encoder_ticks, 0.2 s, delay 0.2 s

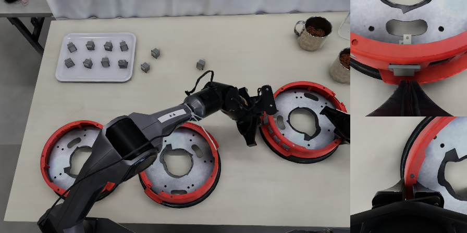R joints -16 103 -53 1 45 23, 281 -376 57, -3 0 -100, 63 77 -2, 9. L joints -48 136 -102 -31 39 57, 321 -162 47, 5 -53 -84, -99 -11 1, 2. Camera 0 1 853, 38 8 -92, 6 -100 -7
1865,3222,1447,2055,2565,2313,9,1502,3598,886,1692,2489,2699,2

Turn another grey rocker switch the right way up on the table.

1871,3234,1449,2056,2551,2325,2,1505,3585,894,1685,2480,2709,2
